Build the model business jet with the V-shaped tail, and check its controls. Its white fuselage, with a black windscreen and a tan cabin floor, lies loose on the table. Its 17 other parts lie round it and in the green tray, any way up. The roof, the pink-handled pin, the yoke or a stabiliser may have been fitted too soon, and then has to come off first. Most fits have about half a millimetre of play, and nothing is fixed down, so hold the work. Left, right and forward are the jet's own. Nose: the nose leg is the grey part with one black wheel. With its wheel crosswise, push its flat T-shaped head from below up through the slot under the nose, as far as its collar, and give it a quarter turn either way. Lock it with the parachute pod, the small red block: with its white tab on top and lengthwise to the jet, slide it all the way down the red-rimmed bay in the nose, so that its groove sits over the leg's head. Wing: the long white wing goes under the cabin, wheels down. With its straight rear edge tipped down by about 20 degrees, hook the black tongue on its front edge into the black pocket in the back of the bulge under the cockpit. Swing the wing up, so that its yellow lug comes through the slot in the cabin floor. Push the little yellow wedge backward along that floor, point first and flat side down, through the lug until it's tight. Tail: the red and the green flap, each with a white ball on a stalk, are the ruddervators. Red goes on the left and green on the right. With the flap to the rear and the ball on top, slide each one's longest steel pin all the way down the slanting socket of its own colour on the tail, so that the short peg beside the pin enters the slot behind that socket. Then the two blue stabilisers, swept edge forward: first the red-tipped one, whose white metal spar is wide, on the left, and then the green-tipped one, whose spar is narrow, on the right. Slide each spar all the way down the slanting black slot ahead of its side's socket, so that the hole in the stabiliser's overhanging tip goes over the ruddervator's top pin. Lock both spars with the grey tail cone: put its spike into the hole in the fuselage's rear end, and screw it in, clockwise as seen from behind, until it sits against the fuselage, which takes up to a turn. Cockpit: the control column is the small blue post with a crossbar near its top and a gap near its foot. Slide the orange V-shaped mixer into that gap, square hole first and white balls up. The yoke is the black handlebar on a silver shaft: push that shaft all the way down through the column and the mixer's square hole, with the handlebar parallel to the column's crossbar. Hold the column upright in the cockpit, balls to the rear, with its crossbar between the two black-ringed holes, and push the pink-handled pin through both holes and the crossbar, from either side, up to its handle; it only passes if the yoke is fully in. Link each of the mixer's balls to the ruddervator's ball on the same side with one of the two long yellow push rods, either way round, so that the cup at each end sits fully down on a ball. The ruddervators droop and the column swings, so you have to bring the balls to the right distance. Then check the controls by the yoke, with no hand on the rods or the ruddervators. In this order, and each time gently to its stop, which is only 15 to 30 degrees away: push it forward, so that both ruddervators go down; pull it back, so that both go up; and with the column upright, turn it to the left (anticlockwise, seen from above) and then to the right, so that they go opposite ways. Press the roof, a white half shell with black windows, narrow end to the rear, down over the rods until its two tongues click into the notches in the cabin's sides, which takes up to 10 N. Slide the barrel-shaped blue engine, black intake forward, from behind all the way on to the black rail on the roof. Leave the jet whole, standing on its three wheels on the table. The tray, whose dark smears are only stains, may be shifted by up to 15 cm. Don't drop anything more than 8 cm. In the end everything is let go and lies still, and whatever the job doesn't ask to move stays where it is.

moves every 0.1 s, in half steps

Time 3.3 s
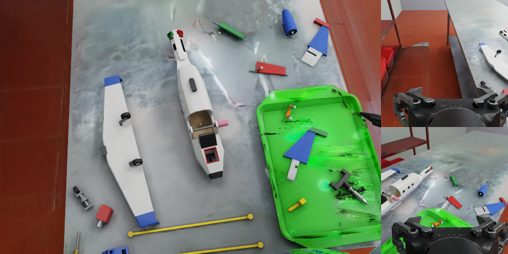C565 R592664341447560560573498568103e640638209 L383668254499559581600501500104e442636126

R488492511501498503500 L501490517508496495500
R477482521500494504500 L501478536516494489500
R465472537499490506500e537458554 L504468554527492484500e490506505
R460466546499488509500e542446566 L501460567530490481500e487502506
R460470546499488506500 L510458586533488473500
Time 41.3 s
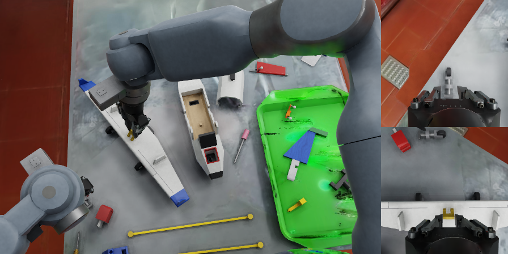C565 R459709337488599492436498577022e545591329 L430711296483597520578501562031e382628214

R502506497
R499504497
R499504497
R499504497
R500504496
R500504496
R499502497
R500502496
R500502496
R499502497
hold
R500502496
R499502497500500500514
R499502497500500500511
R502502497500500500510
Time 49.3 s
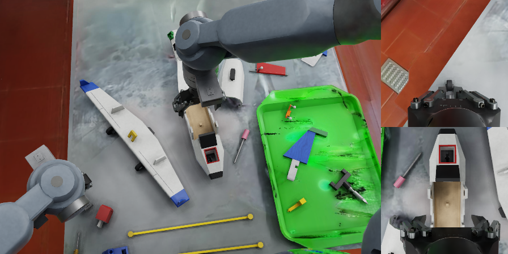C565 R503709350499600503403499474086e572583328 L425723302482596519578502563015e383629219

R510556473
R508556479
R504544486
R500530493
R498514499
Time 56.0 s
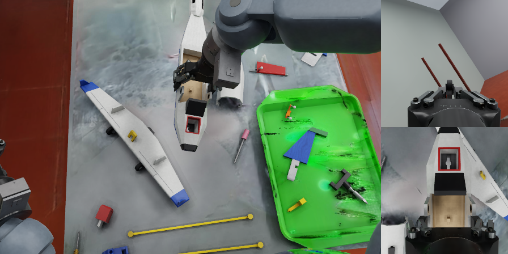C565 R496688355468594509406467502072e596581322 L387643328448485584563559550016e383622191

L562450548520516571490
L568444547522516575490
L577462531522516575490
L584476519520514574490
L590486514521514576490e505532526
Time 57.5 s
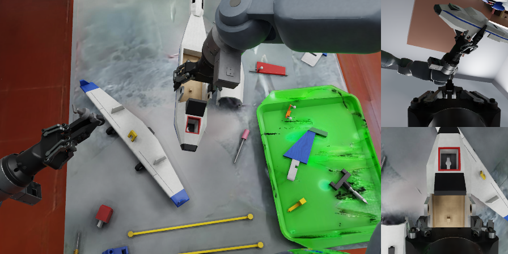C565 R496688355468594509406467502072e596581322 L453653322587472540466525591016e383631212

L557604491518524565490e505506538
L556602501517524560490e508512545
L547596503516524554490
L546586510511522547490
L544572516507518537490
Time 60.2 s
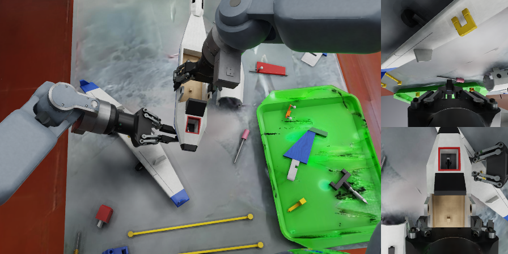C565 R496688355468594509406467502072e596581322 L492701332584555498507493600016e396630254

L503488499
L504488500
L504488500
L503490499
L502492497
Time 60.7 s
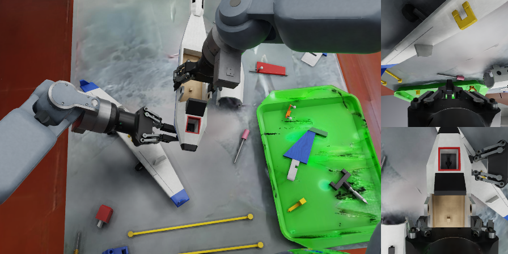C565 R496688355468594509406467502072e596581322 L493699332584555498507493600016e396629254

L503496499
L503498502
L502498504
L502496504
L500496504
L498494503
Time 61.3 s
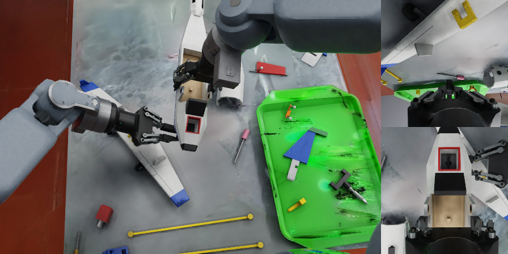C565 R496688355468594509406467502072e596581322 L493699332584555498507493600016e396629254

L499494502
L498494499
L500496500
L503498499
L502496501
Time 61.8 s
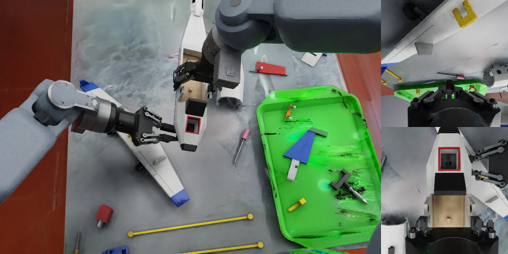C565 R496688355467594509406467502072e596581322 L493698332584555498506493600016e396628254

L501496503
L502496501
L502494501
L502496501
L502496501
L502496501
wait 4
L501498503
L502496501
L502492501
L503492502
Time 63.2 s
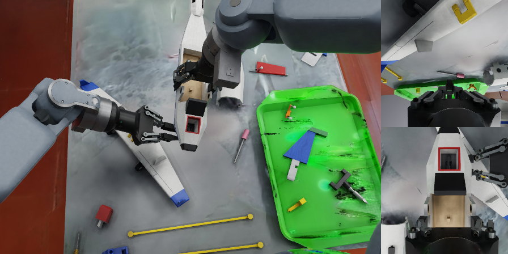C565 R496688355468594509406467502072e596581322 L493697332584555498507493600016e396628254

L503492502
L502490501
L502492501
L502496501
L502496501
L502496501
L502496501
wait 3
R506502499497506501490 L502498501503494499490
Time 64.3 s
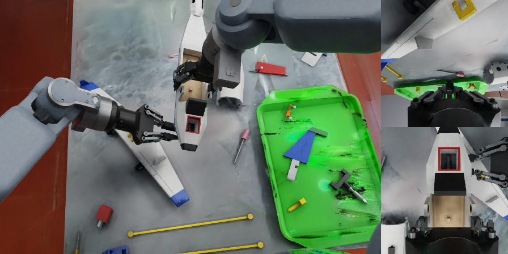C565 R496688356468594509406467503072e596581322 L494696332584555499506493600016e395628252

R510502499494510501490 L501498503504490498490
R519506495492520502490 L503500499506482499490
R525510494490526501490 L501502498508474498490
R527514486487528502490 L503502492511470497490
R529516483487532502490 L505504492511468497490
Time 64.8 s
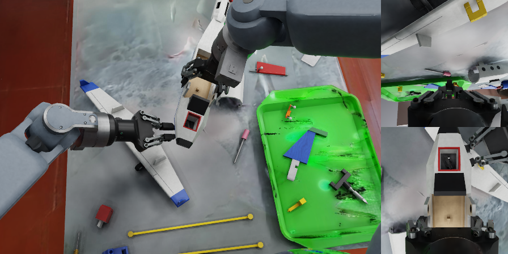C565 R501689356467594510410466526072e601583320 L493695334582552523483485597016e389628241

R533516478487534502490 L506504490511468497490
R532514475487532502490 L506502490509470496490
R530514474486530500490 L506502490509470496490
R530514474486532500490 L505502492511468497490
R527514472487530502490 L505504492511468497490
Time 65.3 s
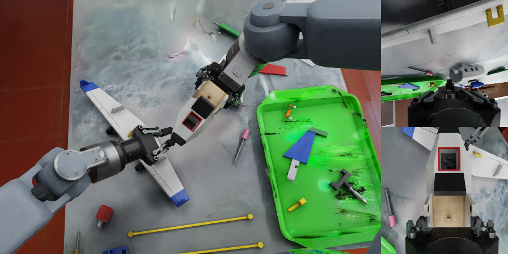C565 R507692352468594510424468556072e608585317 L493695334572546552454476585016e385631227

R525514471488528500490 L506504490508472498490e498532461
R521512473488524500490 L505504492508476498490e500530469
R518510476490520501490 L505502492507480497490
R513508480493514500490 L504502493506486499490
R508508484496508500490 L504504493503492499490
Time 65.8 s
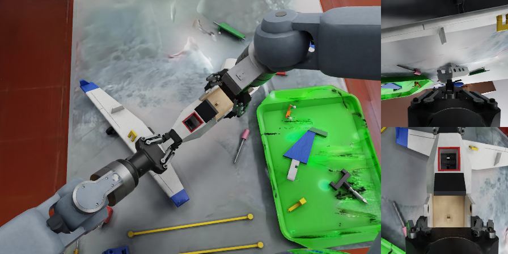C565 R511693348469595509436472572072e613588315 L493695334561542567438472573016e385636221

R505506489 L503504495
R504504490 L503504495
R503504492 L503504495
R503504492 L503504495
R503504492 L502504497
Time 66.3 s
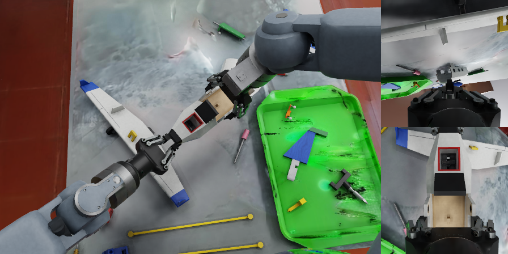C565 R511693348469595509437472572072e613588315 L493695334560541568437472573016e385637221

R503504492 L502504497
R501504494
R500502496
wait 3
L500500500500500500514
L500500500500500500512
L500500500499500502510
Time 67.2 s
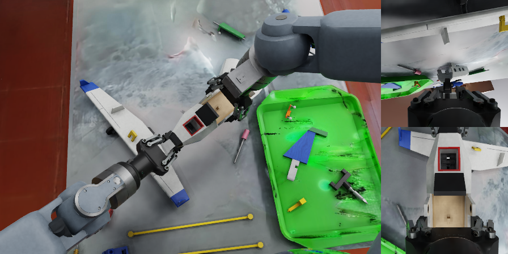C565 R511694346469595508436473572072e613588315 L493695333561541568437472573025e385637221

R501498506
R500498507
R501498506
R501498506
R500498507 L486492484
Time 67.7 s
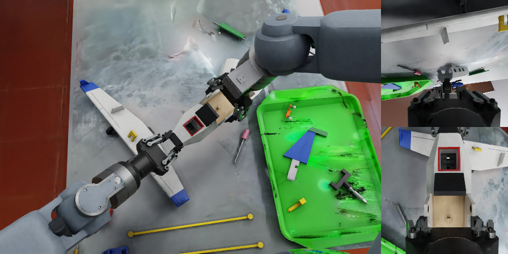C565 R511694346469595508436473572072e613588315 L493695333561542568438472573026e385636219

R500498507 L472482469
R500498507 L434494436487488502500
R501498506 L411508407474476505500
R501498506 L405520394465468507500
R500498504 L415520398464468506500e505462386
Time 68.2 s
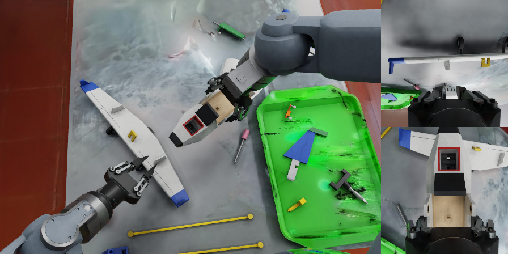C565 R512694346469595508436473572072e613588315 L472697315546558568425483564026e382626197

R500498504 L414524400464468506500e514464394
R500498504 L410528402464468506500
R500498504 L410530402464468506496
R500498504 L406528404464466508500
R500498504 L422520421470472507500
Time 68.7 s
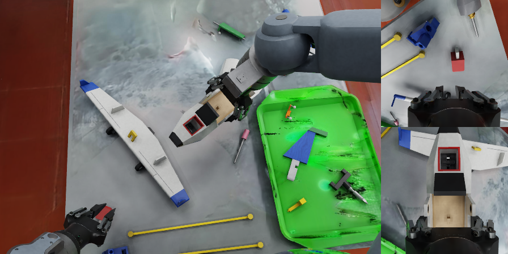C565 R512694347469595508436473572072e613588315 L448705290523581555410497543023e387616175

L440514437478480505500
L459510460485486505500
L473508476491490504500
L487502490
L493502496
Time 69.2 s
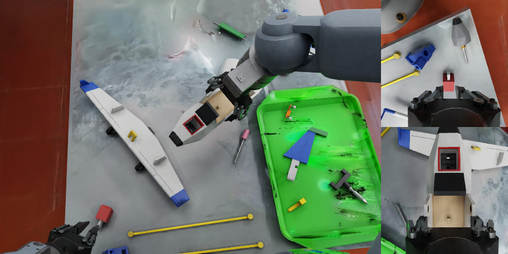C565 R512694347469595508437473572072e613588315 L441707282516586548406498534023e389613169

hold
hold
L498524499
L498546499498500499500
L501560498
L501560506496498500500
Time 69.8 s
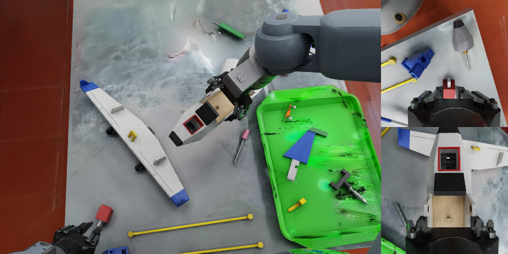C565 R511694347469595509437473572072e613588315 L441715283516586548406499534023e388615173

L503546507
L502530508
L498516503
L498508499
L498504499500500500477
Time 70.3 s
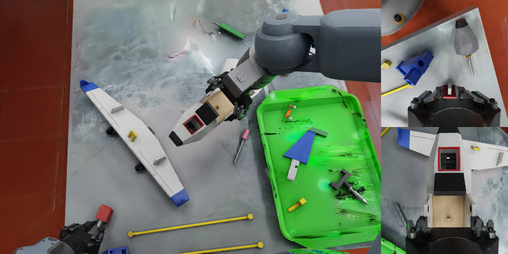C565 R511694347469595509437473572072e613588315 L441720285516587547406499534019e386618178

L498504499500500500477
L499504497498500499486
L499504497498500499495
L499504497500500500495
L499504497500500500495
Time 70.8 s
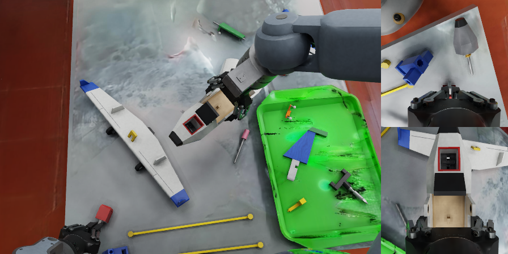C565 R511694347469595509437473572072e613588315 L441720285516587547406499534006e386618178

L499504494
L499504494
L499504494
L500504496
L500504496
L500502496
L500504496
L500504496
L499504497
L499504497
L500502496
L500502496
L499504497
R488502523500494488490 L499490497
R475506548499488478490 L499478497
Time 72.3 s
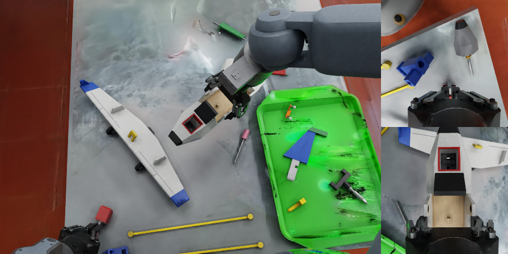C565 R510694349474596507433477570072e607586318 L441719284516587547406499534006e386618177

R458506580498480468490 L503460502500498496495
R455510599498478458490 L509450508500498493495
R456506597501482465490 L519446519498494480495
R464504581501488472490 L531446526498490468495
R486506553500494481490 L528450534499486464495
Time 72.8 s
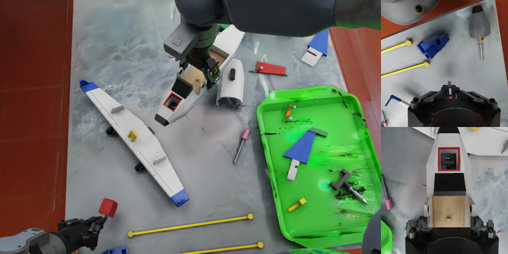C565 R500695368501600504418499558072e572583328 L447708287530584546406518528006e387616175

R490506536500496488490 L532452539498484458495
R504504517500498493490 L541442551496478446495
R503506507 L547430560494474437495
R506506499 L547422569491470431495
R506504499 L551420574490466425495
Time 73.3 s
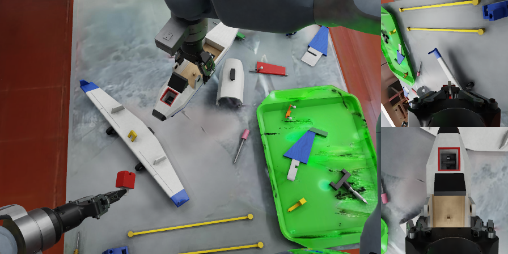C565 R498695371505600504417502556072e566584329 L461690301561560552428569506006e385618179

R506504499 L538428575488466432495
R506504499 L531436568484466434495
R506504499 L526436572480464434495
R506504499 L528438576477462431495e496540533
R506504499 L523446573473462436495e499544532
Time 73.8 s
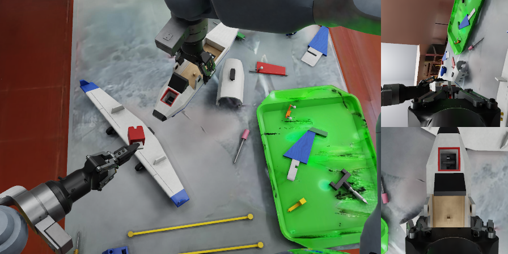C565 R499695371505600504417502556072e566584329 L469672320568528567486596475006e383625189

R503504499 L519454568470464442495
L518458570465464443495
Re493490496 L521460572461464441495
Re493490496 L522468568459466444495
R501496503 L522472563456468449495
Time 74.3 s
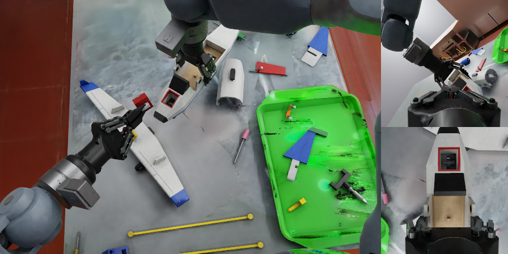C565 R499696371506600504417503556072e565583329 L473665338554522581547572449006e384634201

R500494504 L527482559450470452495e512556568
R501496503 L533490556445474452495e519564580
L536500548444478454495
L524504548447478460495
L518502539459486472495
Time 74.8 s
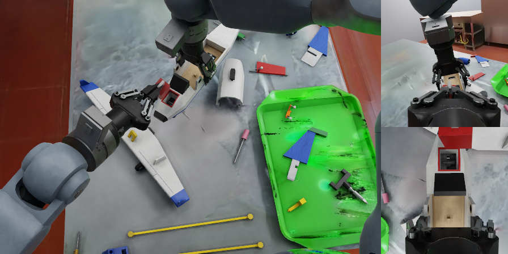C565 R499696371506600504417503556072e565583329 L482666349550543575579513440006e388646221

L515506528469492478495
L508518521476492485495
L508528517483494489495e499482528
L504526509492498495495e491466515
L494522506
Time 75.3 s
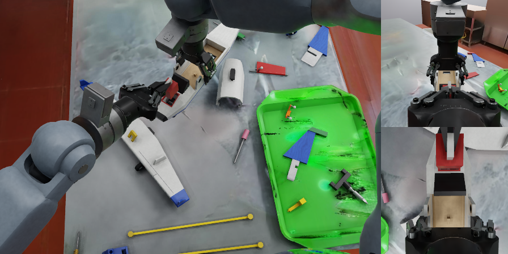C565 R499696371506600504417503556072e565583329 L484671352551549571581499442006e389646229

L495512504
L499504502
hold
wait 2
L501508498501500498495
L502516497504498498495
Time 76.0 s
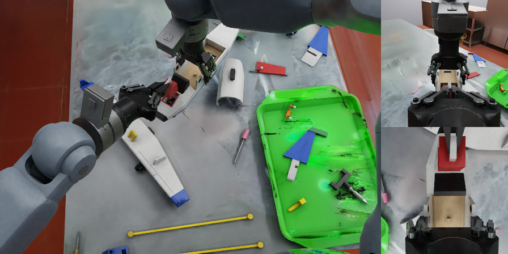C565 R499696371506600504417503556072e565583329 L484672352551548572582499442006e389645228

L500526496
L502526497e492476502
L500524500e490470505
L497524501
R497498498 L499526502
